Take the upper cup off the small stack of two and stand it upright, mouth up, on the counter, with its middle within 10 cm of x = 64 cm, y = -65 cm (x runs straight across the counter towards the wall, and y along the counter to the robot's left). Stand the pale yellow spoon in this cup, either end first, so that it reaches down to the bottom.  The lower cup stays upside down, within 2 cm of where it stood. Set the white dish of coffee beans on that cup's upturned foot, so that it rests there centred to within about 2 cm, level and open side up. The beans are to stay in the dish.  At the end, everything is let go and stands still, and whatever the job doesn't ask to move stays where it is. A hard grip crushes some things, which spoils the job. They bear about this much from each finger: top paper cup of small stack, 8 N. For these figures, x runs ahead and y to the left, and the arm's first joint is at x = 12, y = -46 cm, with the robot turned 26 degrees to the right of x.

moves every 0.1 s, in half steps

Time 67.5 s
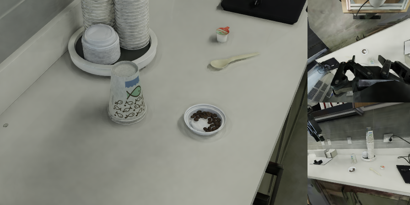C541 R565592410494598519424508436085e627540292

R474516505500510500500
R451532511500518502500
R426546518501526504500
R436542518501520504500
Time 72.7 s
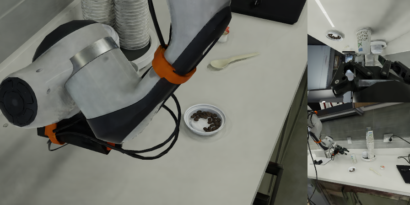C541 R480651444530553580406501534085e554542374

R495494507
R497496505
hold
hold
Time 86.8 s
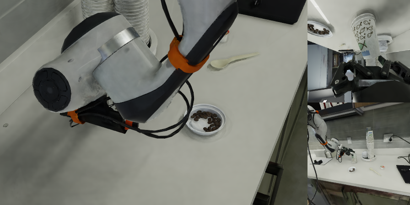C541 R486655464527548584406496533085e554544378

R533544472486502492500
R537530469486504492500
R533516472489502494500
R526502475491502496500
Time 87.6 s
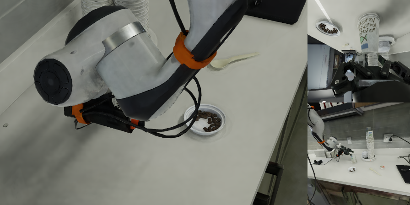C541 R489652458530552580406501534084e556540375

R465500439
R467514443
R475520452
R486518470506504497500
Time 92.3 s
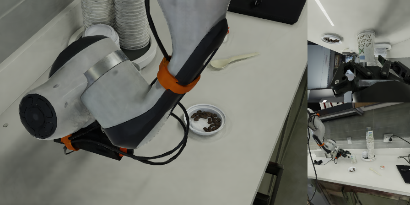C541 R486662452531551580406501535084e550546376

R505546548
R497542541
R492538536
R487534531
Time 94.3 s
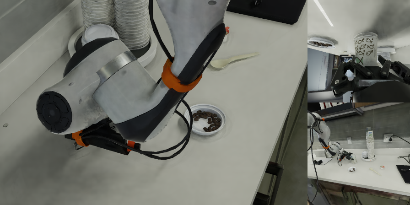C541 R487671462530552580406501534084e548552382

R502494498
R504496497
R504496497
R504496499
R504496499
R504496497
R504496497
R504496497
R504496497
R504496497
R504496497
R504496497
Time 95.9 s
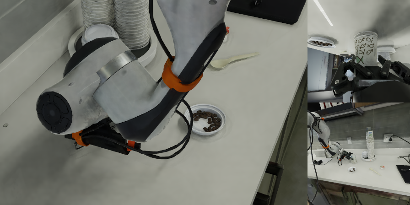C541 R487670462530551581406501534084e548552381

hold
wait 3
R503500504
R507500507
R505500507
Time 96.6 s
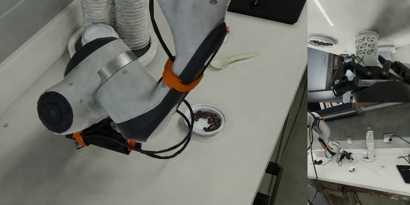C541 R488670462530551581406501534084e548551381

R505502505
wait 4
R498504500
R498506500
R498506500
R498506500
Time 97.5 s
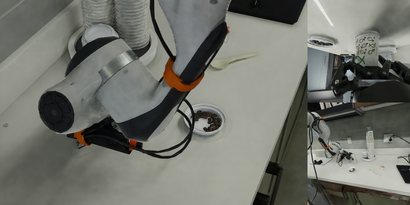C541 R489670462530551580406502535084e549551381

R498504500500500500487
R498504500500500500487
R498504500500500500489
R498504500
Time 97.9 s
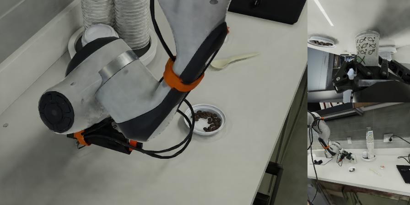C541 R489670462530551580406501535071e549551381

R498504500
R498504502
R498504502
R498504500
R498504502
R498504502
R498504502
R498504502
R498504500
R498504502
R498504502
R498504502
R498504502
R498504500
R498504500
R500496500
R500488498
R502478498
R502470498
R502460498
R502450498
R503452495
R505456495
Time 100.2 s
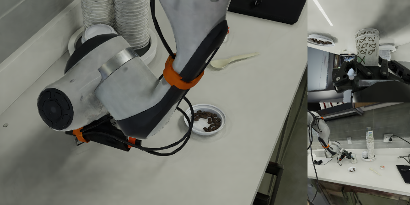C541 R488668463530550581406500534071e549551381

R507464493
R508470490
R508472490
R508472488
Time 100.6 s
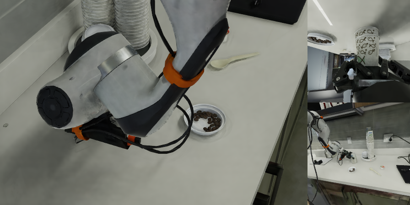C541 R488667463530550581406500534071e549550381

R510476488
R510482488
R508490490
R507498495
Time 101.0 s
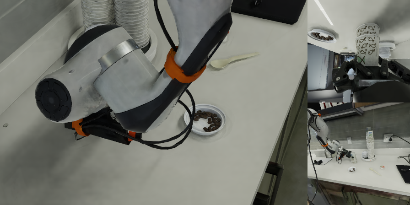C541 R488663462530551581406501534071e551548379

R504504497
R500506500
R498506502
R496504503
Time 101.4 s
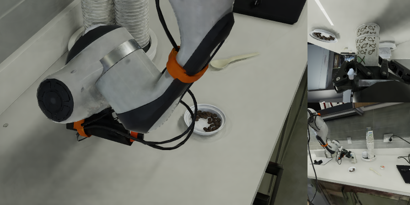C541 R489664462530551580406502534071e551547379

R496504503
R496502503
R496502503
R496502503
R496502503
R496502503
R496502503
R496502503
R496502503
R496504503
R496504503
R498504502
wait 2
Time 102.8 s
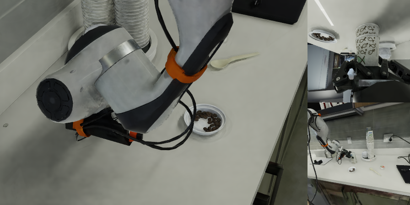C541 R489664462530551580406502535071e551547379

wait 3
R502472500
R504448497
R506416497
R507388493
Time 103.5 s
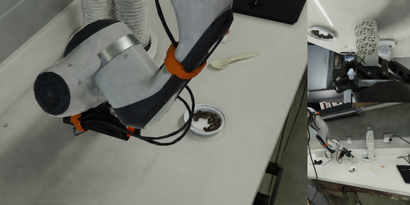C541 R488659463530551581406500535071e552546378

R508368490
R512360486
R518396485
R523436484
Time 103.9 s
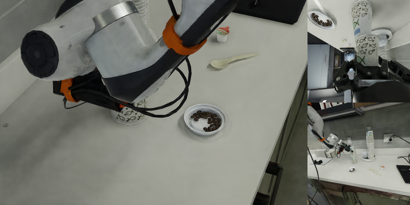C541 R486642464530551581406499535071e556539373

R527474483
R525494483497498494500
R521500484495498497500
R516494487
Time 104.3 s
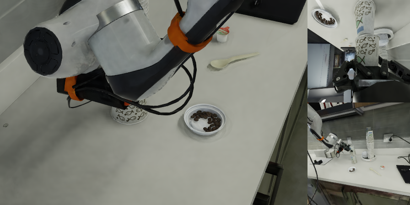C541 R488641462530551580406501535071e558537371

R509490492
R505488495
R502492498
hold
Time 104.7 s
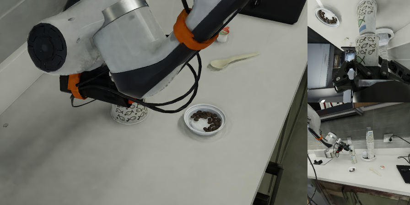C541 R489639461530552580406501534071e559535370

R496502501
R496504503
R496504503
R496504503
R496504503
R496504503
R496504503
R496504503
R496504503
R496504503
R496504503
R496502503
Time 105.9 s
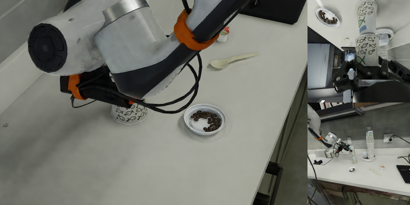C541 R489640461530552580406501534071e559535370

R497500505
R497500505
hold
hold
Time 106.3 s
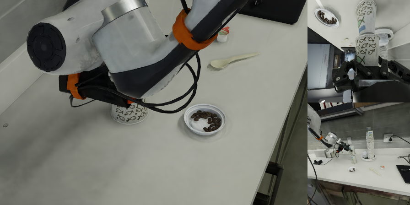C541 R489640461530552580406501534071e559536370

hold
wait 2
R507490470496504503500
R510480443491508506500
R513474428487510508500
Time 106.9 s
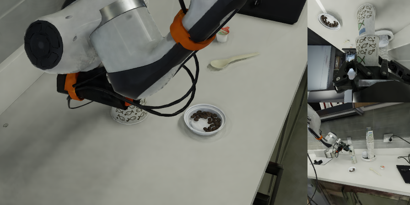C541 R489641459531555577407500537071e559535370

R518472421480516512500
R526476420474520515500
R530484421469524520500
R531490425467524522500
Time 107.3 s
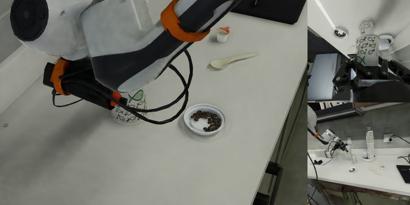C541 R489639448534568565412498548071e562532366

R533496427465524523500
R533500427463524523500
R533506423463524523500
R531512423463524523500
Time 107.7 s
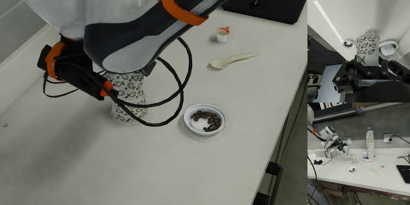C541 R491641439532583545420498560071e566529363

R530524419464522525500
R532534419464520527500
R532550421466516526500
R533564425470510524500
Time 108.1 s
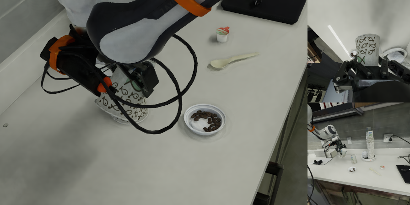C541 R492647429522594525427499569071e570527362

R531564433475506521500
R529572436477502520500
R527576438479502520500
R527582438479500520500
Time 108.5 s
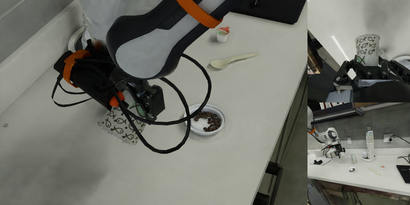C541 R493658421511599512429500571071e571527363

R526562451484500513500
R522570455486498513500
R517576458486498513500
R512562463490498510500
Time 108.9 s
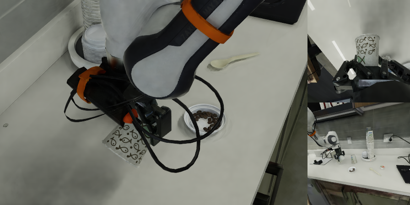C541 R495668417504600505429499570071e571528365

R513558471493500505500
R511550480
R519542494505500493500
R530536507513500483500
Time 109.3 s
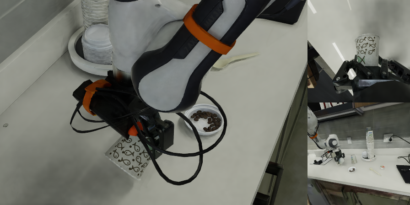C541 R496674416503600504429499571071e570530369

R533534512518500478500
R528528511518500478500
R526530508516500479500
R523528502511500482500
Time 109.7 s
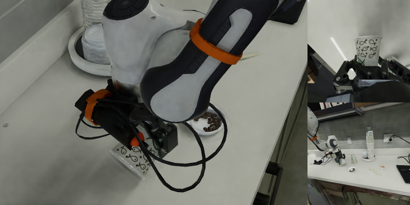C541 R499676419510599513429498570071e568531369

R520530500509502484500
R520532498509502484500
R520532496511502482500
R520532496511502482500
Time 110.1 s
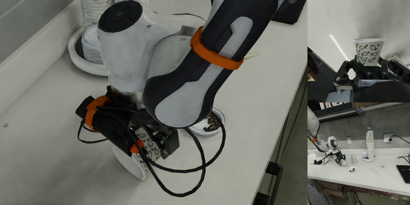C541 R500678420514598517429498570071e566532370

R520530496511500482500
R518524497507500484500
R516516497506500489500
R514510499504502491500
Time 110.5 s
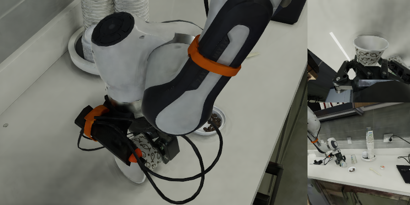C541 R501681420517597519429499570071e563534370

R514506499504502491500
R512504500504500491500
R512504500504500491500
R510504498505500493500
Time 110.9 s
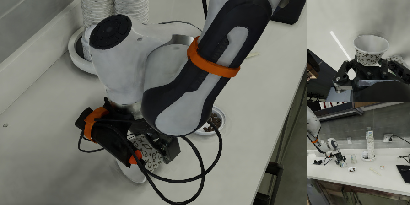C541 R502681420520596520429500570071e563534371

R508502499
R506502499
hold
hold
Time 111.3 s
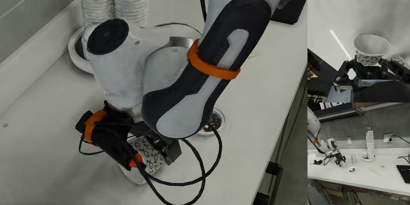C541 R502682420521595521429500570071e562534370

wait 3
R501480496
R503460491
R501446492488500512500
R498434488476500525500
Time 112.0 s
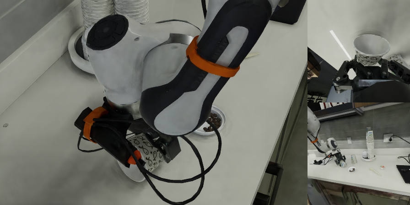C541 R502679420520596519429501571071e564533370

R500436488466500535500
R505444493463498541500
R505460493463498543500
R504470491463498545500
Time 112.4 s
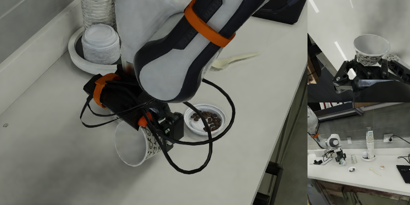C541 R501673419503600498430503571071e571530369

R500480488465498545500
R496484489466498547500
R495488493468500546500
R495492493468500546500
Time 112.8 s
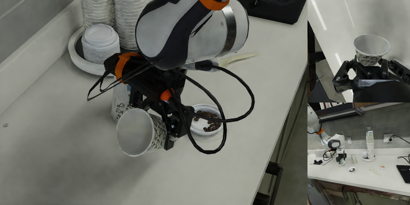C541 R500671418482596479429502571071e577529371

R495498493465500545500
R492500491463500543500
R487500494461500544500
R479498498460500546500
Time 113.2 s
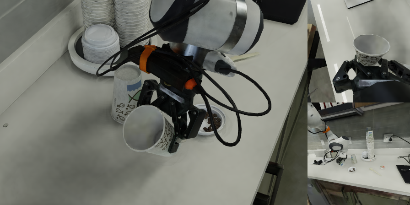C541 R501672415466586463429502570071e582532378

R476496500460502548500
R474498503460502550500
R472498505460504550500
R472498505458504550500
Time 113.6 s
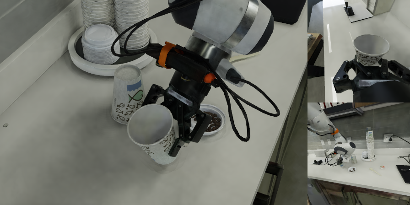C541 R500673413451569447428502569071e588539389

R471502507458506550500
R471504509462506548500
R474504513471506540500
R477506516483506528500
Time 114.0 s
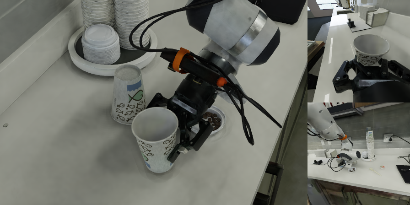C541 R499676412441549436428502569071e594550400

R479504518491506520500
R482502515496506513500
R486500515498506511500
R490500512499506508500
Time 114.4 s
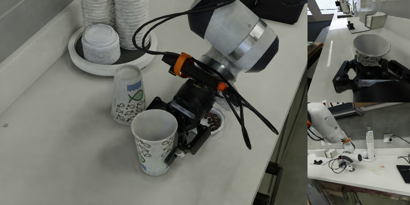C541 R497677412438544435428501569071e595555403

R492498512499506508500
R492496514501506506500
R492496514501506506500
R492494514501506506500
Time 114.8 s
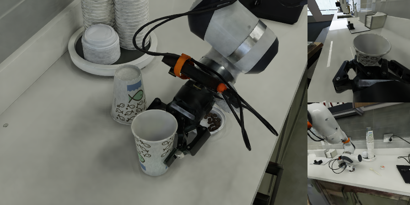C541 R497678412438544435428501570071e595555404

R492494514501506506500
R494494511501504506500
R496496509
R497498505
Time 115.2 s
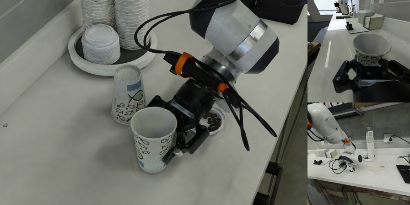C541 R497677414436543437429499571071e595555404

hold
hold
hold
hold
R502498498500500500514
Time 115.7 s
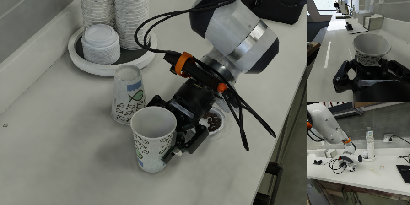C541 R496677414435542437430499571072e595556404

R502498500500500500514
R502498500500500500511
hold
hold
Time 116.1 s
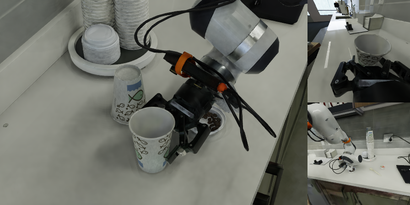C541 R496677414435542437430499571084e596555404

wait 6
R519484517
R537468536
R554454553
R566446563
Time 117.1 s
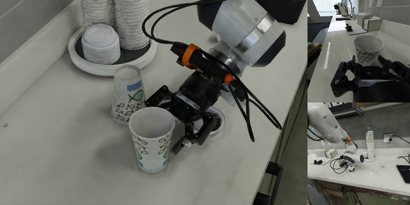C541 R500673419434540437431498572084e597554403

R565450557508490490500
R562458548516480485500
R545472533522470476500
R531482523527466471500
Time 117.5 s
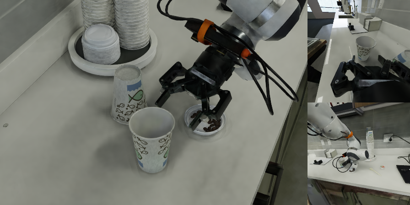C541 R508667427439546435426495567084e598550400

R521490514531462468500
R516494511532460466500
R519496513534460465500
R519496517535462467500
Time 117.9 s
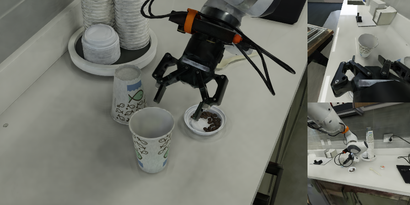C541 R509665429458563434414496551084e592546397

R522498520535462469500
R524500522535464471500
R525504524537464471500
R525506524538464473500
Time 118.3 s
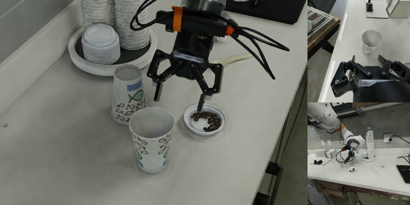C541 R511665431478576439406499533084e586543393

R521510527540464476460
R518512529543464478460
R516516534545464482460
R516520534546464484460
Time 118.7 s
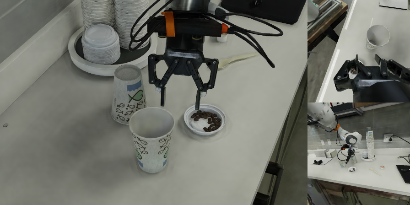C541 R513665434495587450401503515060e581540389

R518524531548464485464
R519526527548462487473
R519526527549462489482
R519524525547460489490
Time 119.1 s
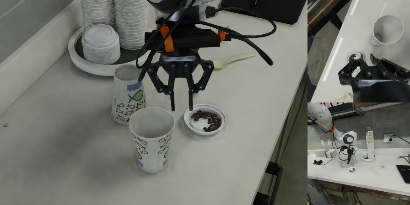C541 R515669438508595469400508499029e578538386

R516522523545462492500
R514518522542464494500
R511516518536470496500
R509514515534472498500
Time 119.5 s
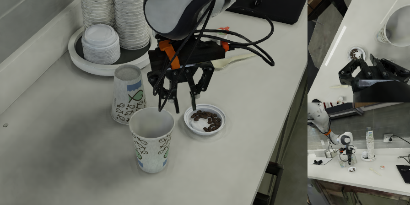C541 R517672441515598486402513485028e577536382

R507514515532474498500
R504514513532474498500
R502510510528480499500
R497506505521486502500
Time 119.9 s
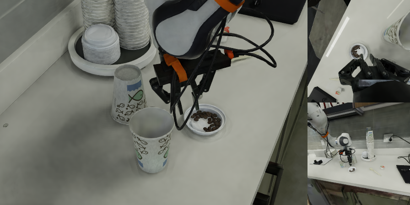C541 R519674443518598498404517476028e576535380

R494500501515492503500
R492498501513494504500
R492496501511494502500
R492498499511496502500
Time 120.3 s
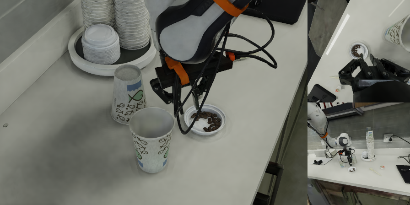C541 R519674444518598501405517475028e576534379

R493498497509496503500
R495500497
hold
hold
